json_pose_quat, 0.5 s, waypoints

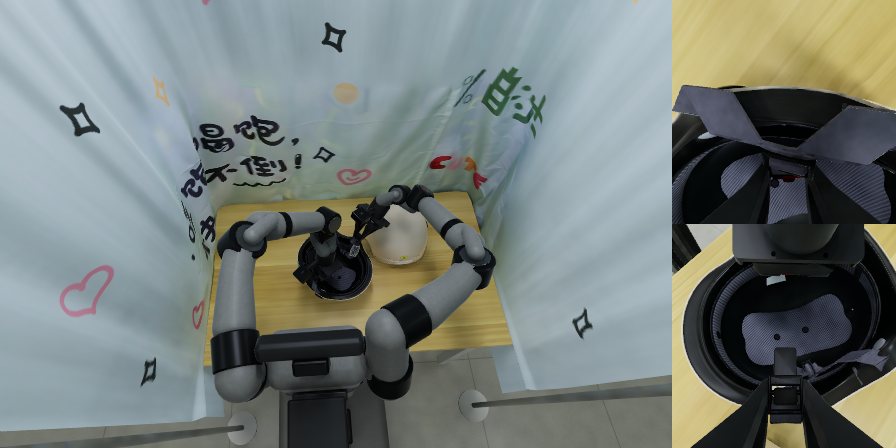R 387 -135 201, -44 55 -71, 78 62 -1, 21. L 293 -7 123, -23 18 -96, 77 63 -7, 21. Camera -108 -45 1221, 47 -2 -88, -7 -100 -2
{"right": {"position": [0.387, -0.135, 0.201], "rotation": [0.346, -0.403, -0.831, -0.164], "gripper": 0.021}, "left": {"position": [0.293, -0.007, 0.123], "rotation": [0.146, -0.426, -0.892, -0.033], "gripper": 0.021}}

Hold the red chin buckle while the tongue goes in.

{"right": {"position": [0.380, -0.127, 0.194], "rotation": [0.372, -0.395, -0.822, -0.174], "gripper": 0.000}, "left": {"position": [0.294, -0.017, 0.163], "rotation": [-0.023, -0.409, -0.912, 0.025], "gripper": 0.000}}
